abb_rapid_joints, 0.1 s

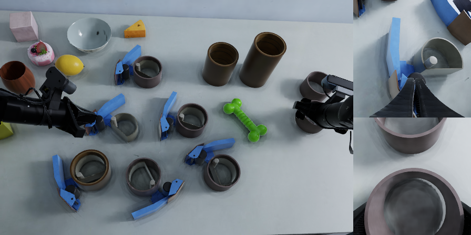R joints -22 105 -52 4 15 -3, 370 -444 38, 44 -16 -88, -37 -93 -2, 82. L joints 0 105 -48 -71 47 100, 338 158 67, 28 -68 -68, -72 -61 32, 2. Camera 8 5 704, 46 -8 -88, -2 -100 9
T_ROB_R: MoveAbsJ [-21.9,104.7,-52.2,3.8,15.4,-3.2], vmax, fine, tool0;
T_ROB_R: g_MoveTo 81.8;
T_ROB_L: MoveAbsJ [0.1,105.4,-47.6,-70.6,46.8,100.0], vmax, fine, tool0;
T_ROB_L: g_MoveTo 1.8;

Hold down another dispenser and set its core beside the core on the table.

T_ROB_R: MoveAbsJ [-21.9,104.7,-51.5,5.0,15.4,-4.4], vmax, fine, tool0;
T_ROB_R: g_MoveTo 71.4;
T_ROB_L: MoveAbsJ [-0.1,106.0,-47.4,-69.5,46.0,99.2], vmax, fine, tool0;
T_ROB_L: g_MoveTo 1.5;
